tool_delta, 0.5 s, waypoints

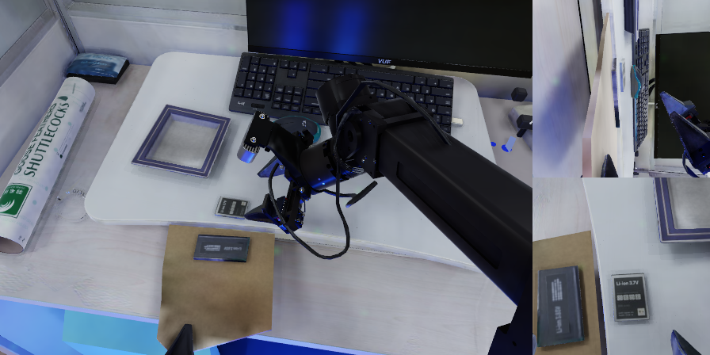R -11 478 333, -73 67 10, 22 10 97, 80. L -104 542 150, 12 14 98, 2 -99 14, 4. Camera 559, 0 80 60, 100 0 0

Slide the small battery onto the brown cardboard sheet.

R497508554508523499501 L493501501500500500496
